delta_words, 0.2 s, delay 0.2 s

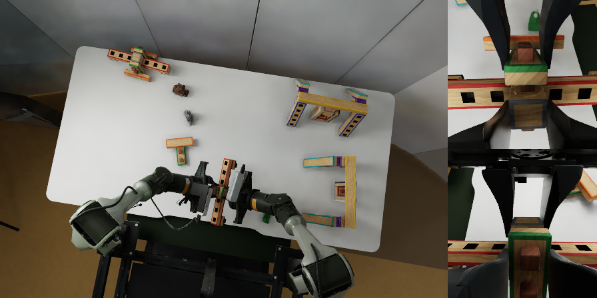R 8 1164 -13, -69 70 18, 21 -4 98, 31. L -28 1192 -6, 69 71 -12, -20 4 -98, 31. Camera 1295, 0 99 11, 100 0 0

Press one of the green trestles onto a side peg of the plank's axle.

R left 2 down 2 near 2 ccw 1 close 31 L up 1 near 1 tipaway 0 close 31
